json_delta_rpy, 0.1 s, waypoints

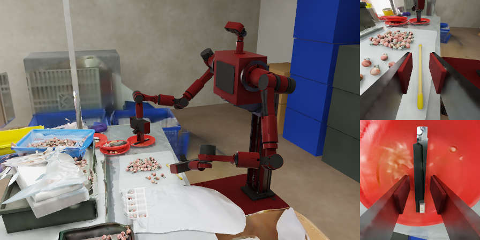R 570 -230 20, 1 -1 -100, 39 -92 1, 31. L 486 273 70, 13 -90 -42, -99 -14 0, 24. Camera 989 1676 868, -32 -88 -34, -94 34 0

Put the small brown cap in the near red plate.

{"right": {"position": {"x": -0.2, "y": -0.1, "z": 6.9}, "rotation": {"roll": 0.0, "pitch": 0.2, "yaw": 0.1}}, "left": {"position": {"x": 0.3, "y": -0.4, "z": 0.1}, "rotation": {"roll": 0.0, "pitch": -0.4, "yaw": 0.0}, "grip": 0.25}}
